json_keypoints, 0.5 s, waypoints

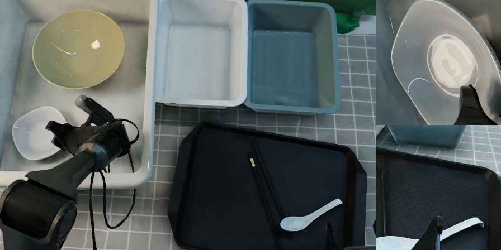R 181 -280 113, 91 9 -40, 13 -99 7, 90. L 343 352 43, 20 67 -71, -23 -68 -70, 24. Camera 14 36 1015, 37 3 -93, 8 -100 0
{"right": {"points": [71.1, -290.2, 161.4, 173.6, -225.3, 109.3, 187.5, -333.9, 117.2]}, "left": {"points": [318.6, 271.7, 128.5, 337.5, 337.4, 27.4, 347.7, 367.3, 58.5]}}

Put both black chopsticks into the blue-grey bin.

{"right": {"points": [123.1, -272.8, 181.3, 206.4, -218.3, 102.7, 223.8, -298.5, 108.5]}, "left": {"points": [310.0, 249.5, 181.9, 334.4, 299.7, 73.3, 342.5, 335.1, 101.1]}}
